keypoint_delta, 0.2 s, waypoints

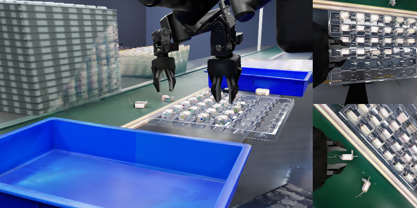R 34 227 1327, 7 97 -21, -95 -1 -32, 43. L 196 188 950, 10 97 20, 89 0 -45, 30. Camera 264, 0 21 98, 100 0 0

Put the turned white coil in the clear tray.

R502518493504501501496501498 L500500500496500502504500498
